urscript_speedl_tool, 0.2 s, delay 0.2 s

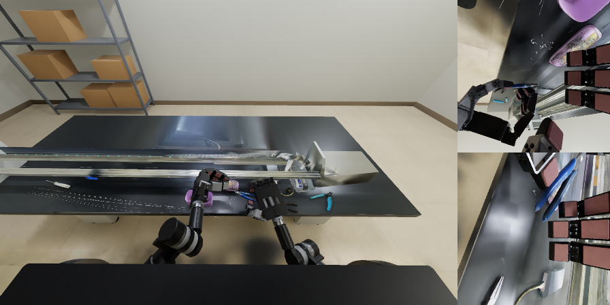R 116 720 410, -91 16 39, 40 3 92, 30, tips -25 92 160, -25 137 164, -38 142 127, -37 160 100. L -11 634 431, 68 -41 61, 6 -79 -61, 58, tips -23 -99 156, -24 -156 169, -29 -179 145, -28 -197 117. Base. Camera 801, 0 70 71, 100 0 0

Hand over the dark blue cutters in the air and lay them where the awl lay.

speedl(in_tool([0.058, -0.035, 0.045, -0.22, 0.76, 0.65]), a=5) # right
rq_move(192) # right
set_thumb([0.000, 0.000, 0.000]) # right
set_index([0.000, 0.000, 0.000]) # right
set_middle([0.000, 0.000, 0.000]) # right
set_ring([0.000, 0.000, 0.000]) # right
speedl(in_tool([0.000, 0.000, 0.000, 0.00, 0.00, 0.00]), a=5) # left
rq_move(137) # left
set_thumb([0.000, 0.000, 0.000]) # left
set_index([0.000, 0.000, 0.000]) # left
set_middle([0.000, 0.000, 0.000]) # left
set_ring([0.000, 0.000, 0.000]) # left
set_base([0.000, 0.000, 0.00])
